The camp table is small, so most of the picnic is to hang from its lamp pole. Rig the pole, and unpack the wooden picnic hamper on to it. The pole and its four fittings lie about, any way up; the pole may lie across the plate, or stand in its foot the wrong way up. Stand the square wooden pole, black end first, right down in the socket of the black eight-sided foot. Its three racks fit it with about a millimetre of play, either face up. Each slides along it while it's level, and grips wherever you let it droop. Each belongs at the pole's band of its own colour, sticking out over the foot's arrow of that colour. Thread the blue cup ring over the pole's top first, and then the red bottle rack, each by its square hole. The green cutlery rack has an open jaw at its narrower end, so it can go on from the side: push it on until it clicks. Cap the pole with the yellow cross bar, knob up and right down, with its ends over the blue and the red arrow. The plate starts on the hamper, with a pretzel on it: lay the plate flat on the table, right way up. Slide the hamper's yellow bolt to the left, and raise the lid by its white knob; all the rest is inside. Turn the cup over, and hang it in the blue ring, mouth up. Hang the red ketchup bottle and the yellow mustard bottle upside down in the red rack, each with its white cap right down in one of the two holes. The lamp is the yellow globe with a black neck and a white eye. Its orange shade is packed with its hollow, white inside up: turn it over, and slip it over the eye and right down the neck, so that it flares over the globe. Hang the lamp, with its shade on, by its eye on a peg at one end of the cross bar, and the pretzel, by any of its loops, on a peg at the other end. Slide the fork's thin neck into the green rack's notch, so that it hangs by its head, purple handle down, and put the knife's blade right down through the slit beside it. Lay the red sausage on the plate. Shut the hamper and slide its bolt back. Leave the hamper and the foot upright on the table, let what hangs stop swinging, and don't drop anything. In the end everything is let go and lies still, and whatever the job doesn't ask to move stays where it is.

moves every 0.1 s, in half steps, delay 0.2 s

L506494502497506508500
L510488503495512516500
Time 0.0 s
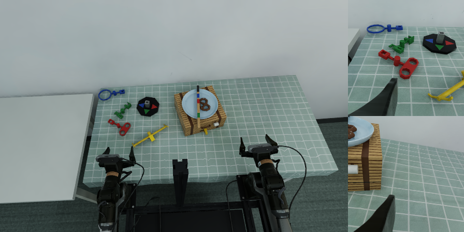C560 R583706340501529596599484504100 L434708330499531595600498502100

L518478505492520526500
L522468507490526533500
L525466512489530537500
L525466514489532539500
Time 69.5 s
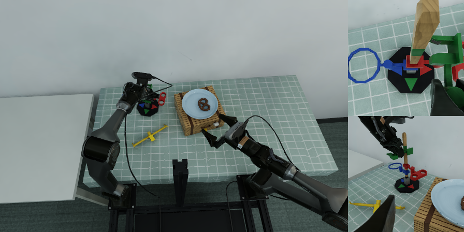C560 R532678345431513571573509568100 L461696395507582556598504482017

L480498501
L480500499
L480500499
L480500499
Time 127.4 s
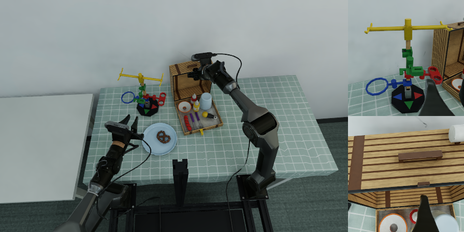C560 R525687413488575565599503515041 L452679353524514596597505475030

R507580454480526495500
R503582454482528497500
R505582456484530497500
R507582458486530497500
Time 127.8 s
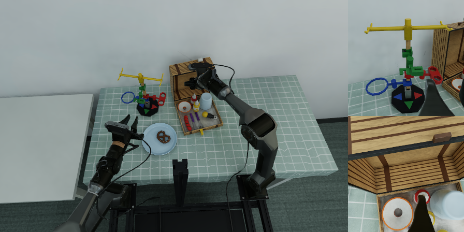C560 R523698406496581559600503503043 L452679353524514596597505475030

R510582465488528497500
R512576471488524495500
R509568479492520495500
R509546489494514496500
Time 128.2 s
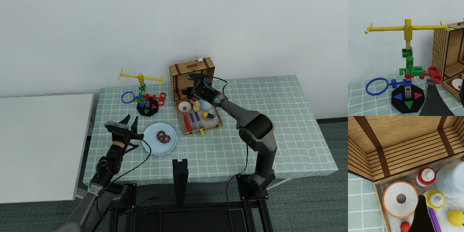C560 R522708398503584553599503489043 L452679353524514596597505475030

R513540493496512496500
R514538495496510496500
R516540495496510494500
R514538495496508494500
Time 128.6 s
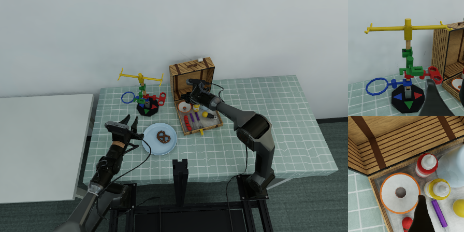C560 R522713396506585552598503482043 L452679353524514596597505475030

R514534495496506494500
R514534495496506494500
R514534497496506494500
R514534497496506494500
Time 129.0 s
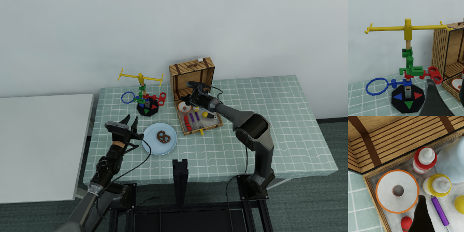C560 R522717395508586551598503480043 L452679353524514596597505475030

R514528499496506494500
R514522499496504494500
R514518501496502494500
R514516501498502494500
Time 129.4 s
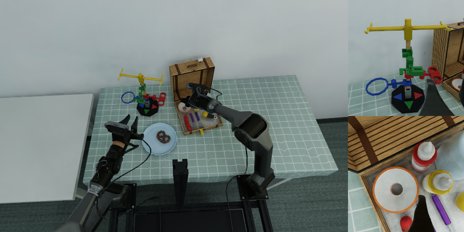C560 R522719394509586550597502478043 L452679353524514596597505475030

R516516501498502494500
R516514501498502494500
R512512501
R508508501
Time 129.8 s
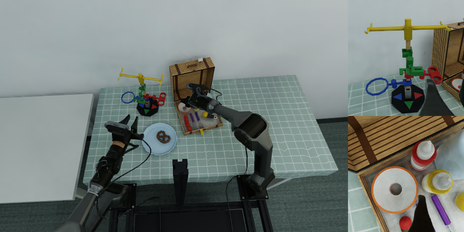C560 R523720394510586549597501478043 L452679353524514596597505475030

R506504500
R504502500
hold
hold
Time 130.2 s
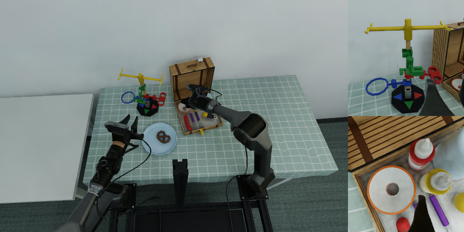C560 R523721394511586549597500478043 L452679353524514596597505475030

R505518512
R508532523
R508530523
R506528524
R503524522
R503524522502502502500
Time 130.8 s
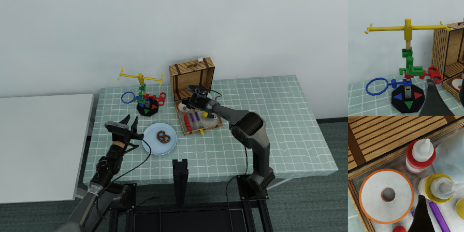C560 R525726396513587548597498477043 L452679353524514596597505475030

R501518518
R501512516
R499508518
R497508518
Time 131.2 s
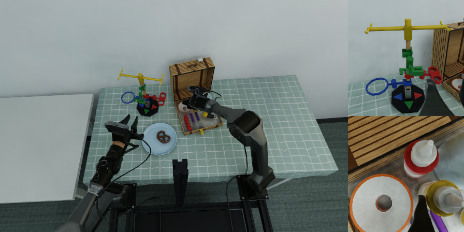C560 R526730398514587548597498476043 L452679353524514596597505475030

R497508518
R497508518
R497502516
R495498514
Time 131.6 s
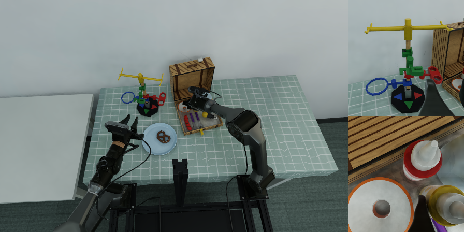C560 R526733399514587547597497476043 L452679353524514596597505475030

R495494512
R495492512
R495492510
R495492510
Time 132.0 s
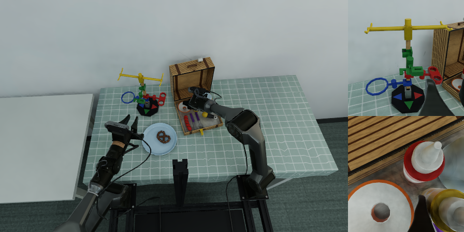C560 R526734400514587548597498476043 L452679353524514596597505475030

R495494508
R498494506
hold
hold
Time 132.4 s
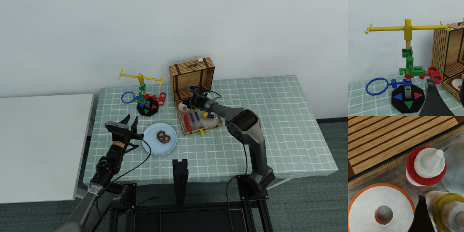C560 R526733401513586549597499476043 L452679353524514596597505475030

hold
hold
R500500498498498500460
R500500500498498500460
R500500500500500500467
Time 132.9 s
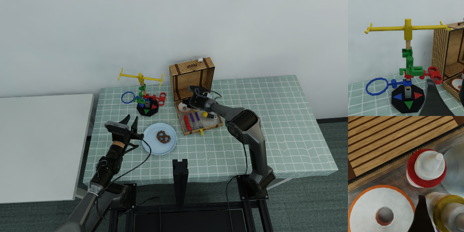C560 R526733401512586549597499476034 L452679353524514596597505475030

R500500498500500500467
R498500498500500500467
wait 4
R500474498 L508492507503504508500
R498446496 L515486511507508515500
R493420491500498506490 L525474518514512525505
R487402485501496512490 L534464524518516531505
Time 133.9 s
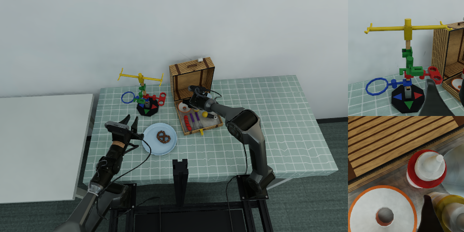C560 R526731401512587549597499477033 L453679353525514596596507474030

R487420487501496512490 L529466522516512525500
R477426480501492518490 L531468520516512525505
R468428474502490526490 L533470520518514525505
R464428471502490528490 L531470520516514523500
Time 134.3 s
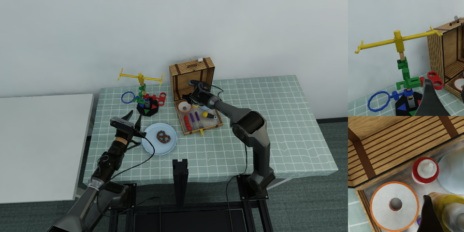C560 R523719400506587549598506479033 L457675356530511595592524468036

R460424469504488532490 L535470520518514523506
R456424469504486534490 L539472521518516525506
R458428469504486532490 L537474519516514523500
R456424469504486532490 L539474517518516525500
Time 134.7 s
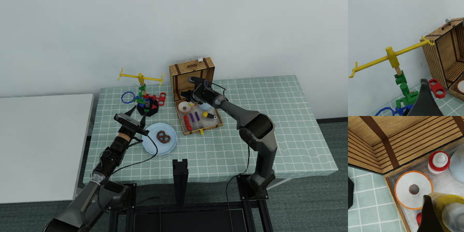C560 R517708395489586549596522484033 L462672359536508593585538464044

R456422469504486534490 L541474517520516527500
R458424471504488532490 L539474517518516525500
R456420471506488534490 L543476515520516523500
R456418469506486536490 L545478515520516523500
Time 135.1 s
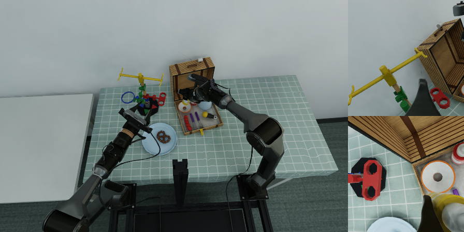C560 R510698390471583548592538490033 L468669362543505590575553461044

R458420471506486534490 L543480513518516523500
R458418471506486534490 L537480511517514521500
R458416471506488536490 L536484508517514519500
R460418473508490535490 L534484508515512515500
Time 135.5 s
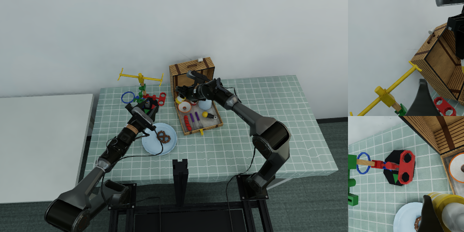C560 R503688385454576546585553496033 L474668364550505587564565459044

R460414475508490535490 L524488508509508509500
R462416475508490533490 L514490505506506504500
R466422476508490531490 L508492505
R469428480508490529490 L506492504
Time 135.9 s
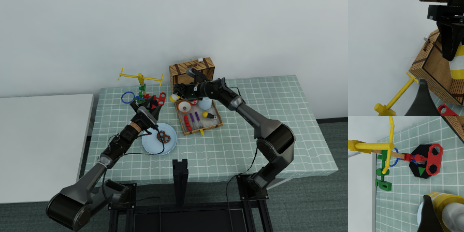C560 R497678382440567544575566500033 L478667365554504584558571460044

R479446487507494520490 L504492504
R483452489507496517490 L502492504
R485454491507496515490 L502494504
R485452491507496515490 L500498502
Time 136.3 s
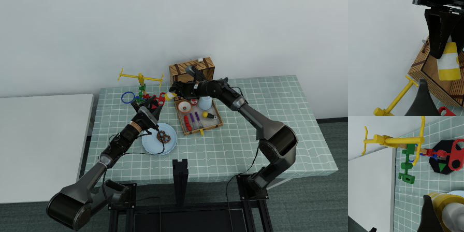C560 R494672379432560542568574503033 L479666364555503583557572459044

R487452489507496515490
R489456489507498515490
R489456491507498515490
R489458491507498515490
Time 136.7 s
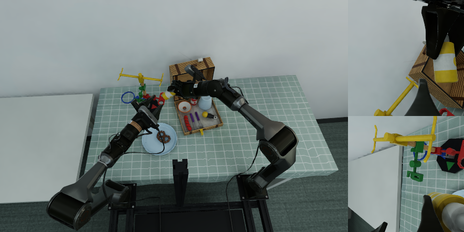C560 R492669378429557541564577505033 L479666365555503583557572460044

R491462491505496512490
R492466493505498510490
R496470496506498506490
R498474496506500506490
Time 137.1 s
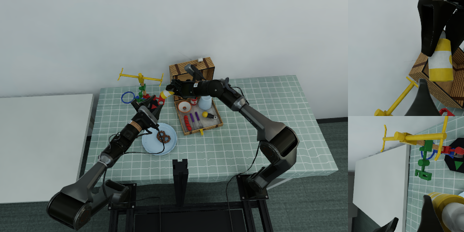C560 R490666377426554540561579506033 L479666365555503583557572460044

R498474496506500506490
R498476496506500504490
R498478496506500504490
R500482498504500504490
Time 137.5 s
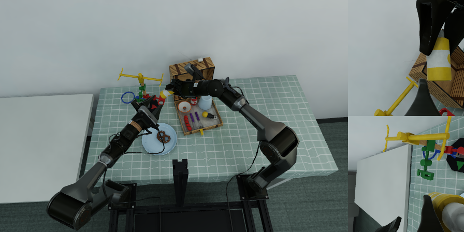C560 R490665377425553541560580506033 L479666365555503583557572460044

R500486500
R500492500
R500496502
hold
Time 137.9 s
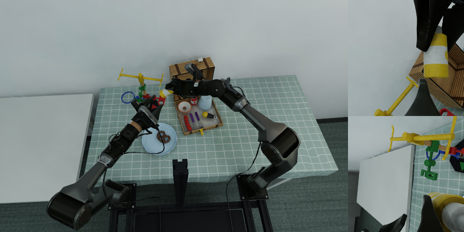C560 R490663377425551541559581508033 L479666365555503583557572460044

hold
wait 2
L511500519500498500500
L520498535
L518498533
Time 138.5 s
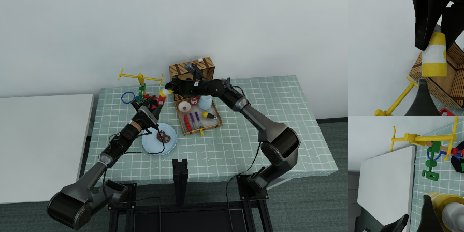C560 R490663377424551541558581508034 L479666365555503583557571459044

L518494529
L518492527502498500500
L518492527
L515492521
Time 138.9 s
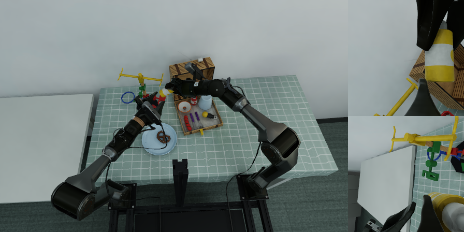C560 R490663377424551541558581508034 L481667371554504584557571460044

L513494517
L513494515
L513494515
L513494515
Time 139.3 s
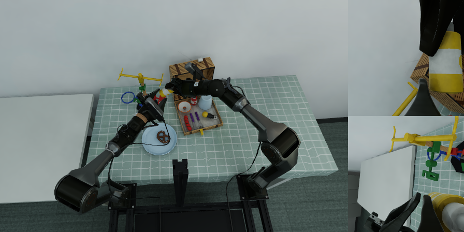C560 R490663377424551541558581508034 L483667374553504584557572460044

L515494515
L511494511
L508492505
L504494502
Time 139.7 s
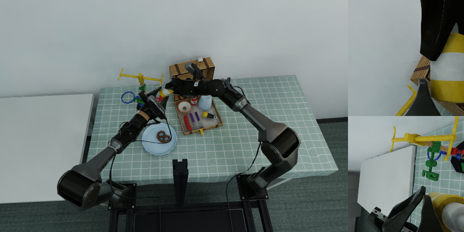C560 R490663377424551541558581508034 L485667377553504584557572460044

L504492500
L504492500
L504494500
L504496500
hold
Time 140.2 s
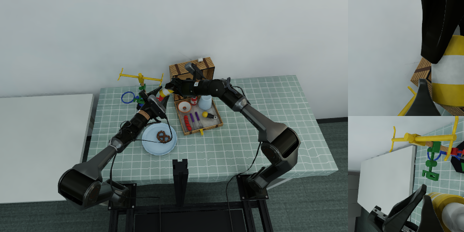C560 R490663377424551541558581508034 L485666377554504584557572460044

hold
L500498500500500500460
L500500500500500500460
L500500500500500500467
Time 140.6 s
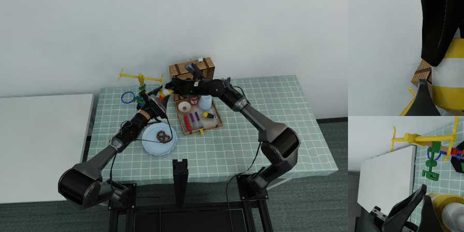C560 R490663377424551542558581508034 L486666377554504584557572461034

L500500500500500500467
L500500500500500500467
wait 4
R500500498500500500517
R500500498500500500517
R500502500500500500515
hold
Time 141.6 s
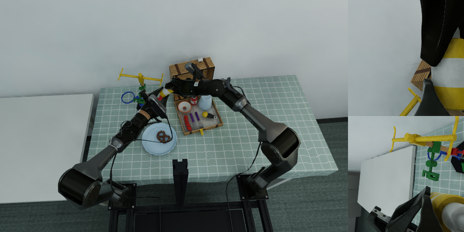C560 R490663377424551542558581508048 L486666377554504584557572461034

hold
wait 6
R523490490
R544476479
R556474468504500496500 L510502499501502508490
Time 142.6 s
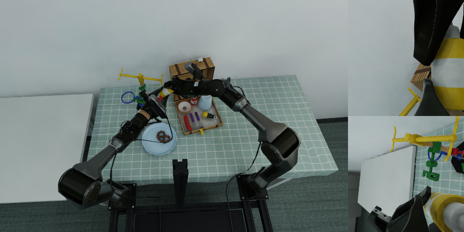C560 R490663376424550541558581508049 L486666377554504584557572460034

R561480464511500493500 L520506495503506518490
R555504464519500487500 L537512492504510532490
R548522467527502482500 L547518491505512542490
R548532469537502480500 L553522492503514548490
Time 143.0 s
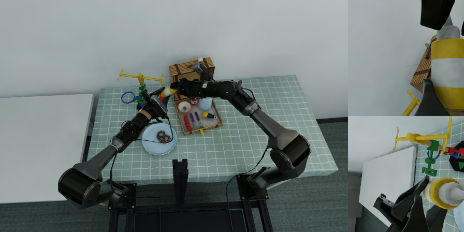C560 R499659371425549544559580512049 L488666376555506583551576460034

R548534465546500479500 L553524492500514552490
R551532463550498479500 L545522493496512552490
R553530461550496479500 L538522495494510554490
R553530461552496479500 L520522499494504554490
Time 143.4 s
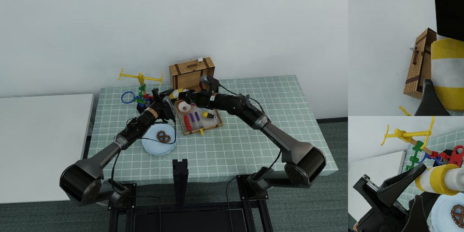C560 R507665364430547554567569527049 L497669375559520578526587457034

R553530459551494481500 L508520505496502554490
R553530459551494481500 L491520511500500554490
R555528462551494481500 L481520517502498554490
R553528461551492483500 L475522520504498554490
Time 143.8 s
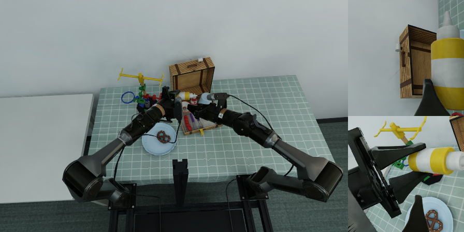C560 R516671357433538563572552545049 L500671375553538576500589455034

R553528461551492483500 L472522524506496555490
R551526461551492483500 L474522526508496557490
R549522463551492483500 L474522528508496555490
R540518467547492485500 L476524530506496555490
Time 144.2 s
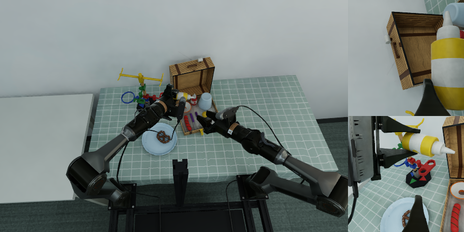C560 R526677350433526569574531560049 L497674378540549577475587457034

R534516470541494487500 L476524532504496554490
R521506481527496492500 L478526533504494556490
R509500493516498495500 L478526533504494556490
R502496500508500499500 L478526535504494556490
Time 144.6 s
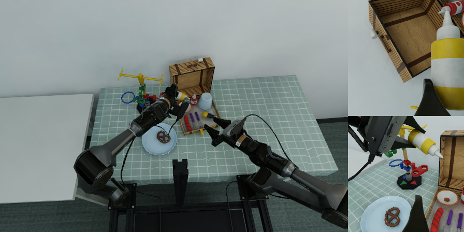C560 R532680345431516571573512568049 L495678383525557579452578459034

L477524537504494554490
L475524538506494555490
L473522538506494557490
L469522540506494557490
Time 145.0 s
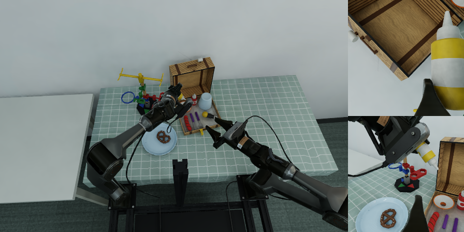C560 R532679345431513571573508568049 L494683388507560580433562459034

L467520542506494557490
L465518544506496557490
L463516544506498557490
L461516543506500557490
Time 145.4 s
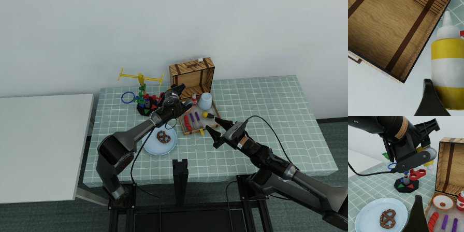C560 R532679345431513572573508568049 L491688395490558581419542460034

L459514541506500557490
L464506532505498542490
L464502530506498536490
L466500528504498532490
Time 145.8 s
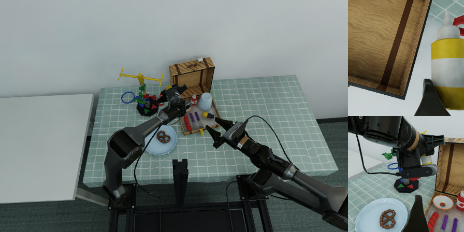C560 R532679345432513572573509568049 L488693401479553582409520464034

L466500526504498532490
L468500522504498530490
L473496514504498522490
L473494514503496520490
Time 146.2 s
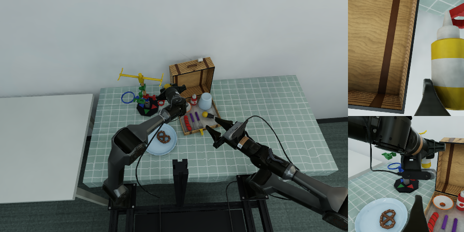C560 R532679345432513572573509568049 L486695404474549583407509465034

L473494514503496522490
L471498516502496524490
L471498516502498526490
L473494514503498520490
